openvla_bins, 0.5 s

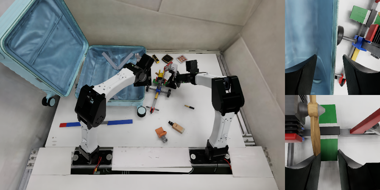R 167 -76 990, -81 2 58, 32 -82 48, 32. L 6 -67 893, 11 -4 99, 99 -4 -12, 51. Camera 850, -1 -51 -86

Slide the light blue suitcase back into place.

128 128 128 128 128 128 57 127 128 128 128 128 128 140
